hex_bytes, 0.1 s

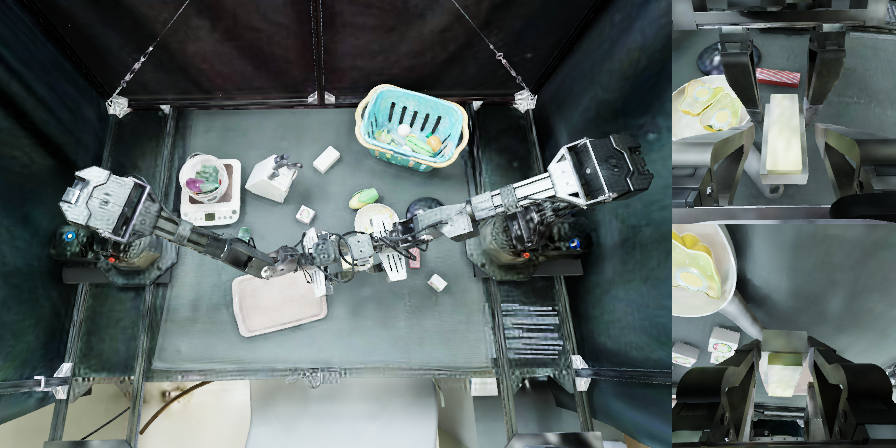R 76 942 215, -47 88 -11, 23 1 -97, 37. L 43 917 209, 87 46 15, 17 0 -99, 47. Camera 1015, 0 95 31, 100 0 0

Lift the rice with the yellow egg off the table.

800800800800800800FFF7FC80480580080080057B
